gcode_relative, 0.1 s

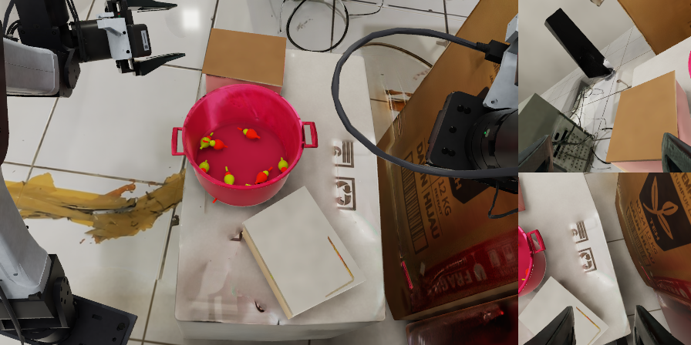R 278 -176 653, 49 0 -87, -1 -100 -1, 39. L 433 215 495, 59 -80 -10, -66 -40 -64, 69. Camera -6 -5 1049, 42 4 -91, 29 -95 10

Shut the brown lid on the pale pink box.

M2
